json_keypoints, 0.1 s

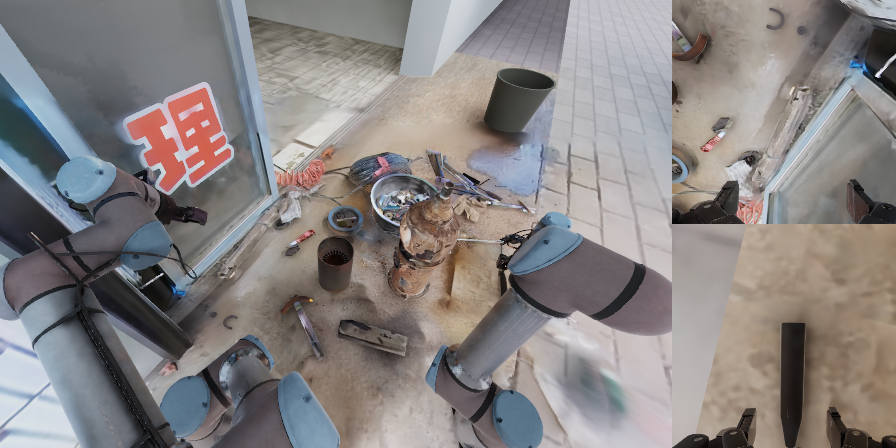R 492 -627 48, 0 0 -100, 28 96 0, 60. L 383 449 419, 49 -1 -87, 0 100 -1, 87. Camera -100 52 981, 66 0 -75, 3 -100 3
{"right": {"points": [492.4, -627.3, 168.0, 480.8, -665.6, 48.0, 502.8, -588.9, 47.9]}, "left": {"points": [323.2, 449.6, 522.9, 382.5, 502.2, 418.1, 382.5, 395.0, 419.2]}}

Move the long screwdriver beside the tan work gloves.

{"right": {"points": [491.4, -627.2, 165.9, 479.4, -665.6, 45.9, 501.8, -588.6, 45.9]}}
